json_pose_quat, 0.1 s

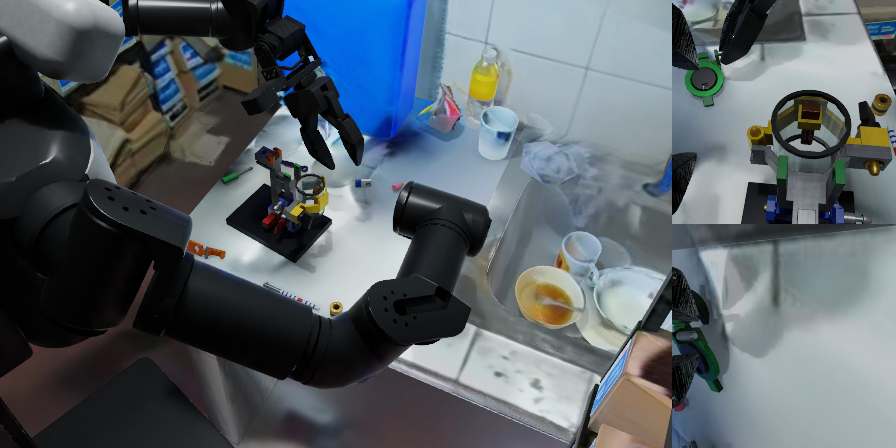R 594 -215 43, 46 44 -78, -48 85 19, 24. L 534 -48 142, 4 -57 -82, -19 80 -57, 62. Camera -143 -708 1068, 46 46 -76, 71 -70 0
{"right": {"position": [0.594, -0.215, 0.043], "rotation": [0.288, -0.210, 0.918, 0.171], "gripper": 0.024}, "left": {"position": [0.534, -0.048, 0.142], "rotation": [0.011, 0.097, -0.948, 0.302], "gripper": 0.062}}

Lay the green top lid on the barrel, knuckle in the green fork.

{"right": {"position": [0.597, -0.214, 0.040], "gripper": 0.000}, "left": {"position": [0.534, -0.048, 0.143]}}
